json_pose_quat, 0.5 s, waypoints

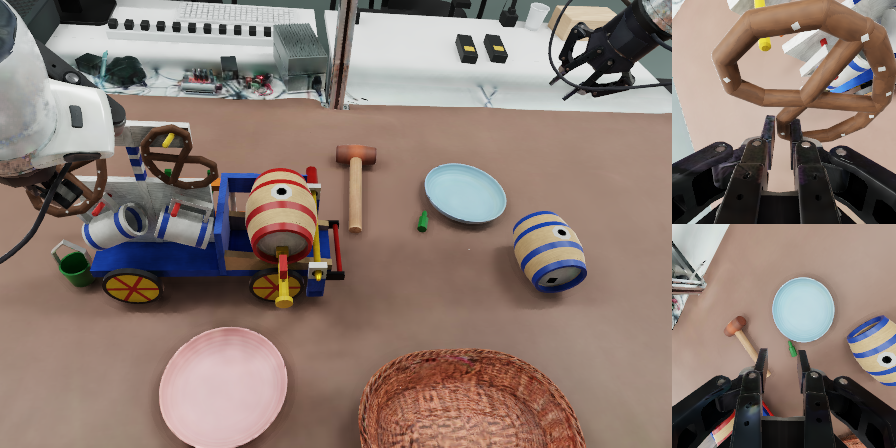R 555 -327 355, 34 23 -91, -62 -68 -40, 29. L 325 480 326, 48 33 -81, -35 -78 -52, 12. Camera -107 182 745, 65 -14 -75, -9 -99 10
{"right": {"position": [0.555, -0.327, 0.355], "rotation": [0.173, -0.908, 0.363, -0.118], "gripper": 0.029}, "left": {"position": [0.325, 0.480, 0.326], "rotation": [0.231, -0.922, 0.238, -0.200], "gripper": 0.012}}

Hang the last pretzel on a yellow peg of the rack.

{"left": {"position": [0.325, 0.493, 0.326], "rotation": [0.221, -0.920, 0.248, -0.209], "gripper": 0.000}}
